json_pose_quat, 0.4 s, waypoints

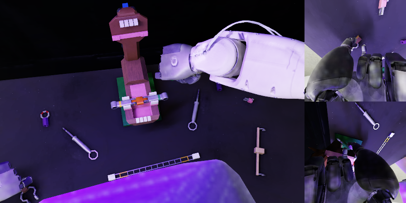R 534 -95 169, 34 -9 -94, -49 -87 -9, 9, tips -43 -83 191, -42 -102 195, -27 -77 97, -7 -80 92, 12 -87 82. L 312 388 42, 21 16 -96, 60 -80 0, 29, tips -48 73 189, -45 115 195, -27 81 96, -7 82 90, 12 88 79. Camera 173 13 798, 42 -6 -91, -13 -99 0
{"right": {"position": [0.534, -0.095, 0.169], "rotation": [0.001, -0.950, 0.257, -0.180], "gripper": 0.009, "thumb": [-0.043, -0.083, 0.191], "index": [-0.042, -0.102, 0.195], "middle": [-0.027, -0.077, 0.097], "ring": [-0.007, -0.080, 0.092], "little": [0.012, -0.087, 0.082]}, "left": {"position": [0.312, 0.388, 0.042], "rotation": [0.043, -0.940, -0.312, -0.128], "gripper": 0.029, "thumb": [-0.048, 0.073, 0.189], "index": [-0.045, 0.115, 0.195], "middle": [-0.027, 0.081, 0.096], "ring": [-0.007, 0.082, 0.090], "little": [0.012, 0.088, 0.079]}}

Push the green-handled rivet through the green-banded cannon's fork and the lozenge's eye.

{"right": {"position": [0.417, -0.016, 0.195], "rotation": [0.021, -0.983, 0.004, -0.181], "gripper": 0.000}, "left": {"gripper": 0.032, "index": [-0.045, 0.114, 0.194]}}
